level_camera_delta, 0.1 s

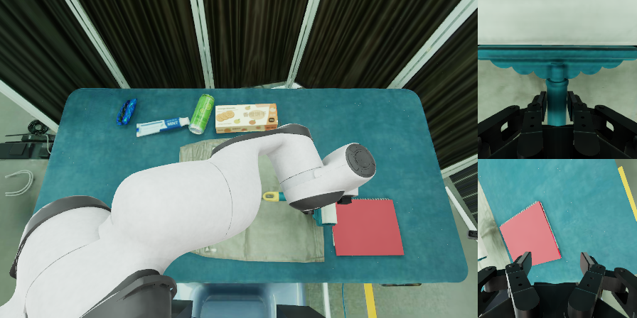R 625 694 41, -45 87 21, 78 50 -37, 62. L 182 770 175, -14 99 2, -2 1 -100, 26. Camera 867, 0 93 36, 100 0 0

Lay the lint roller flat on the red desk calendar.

R498501499500500500501 L541506490498497499474
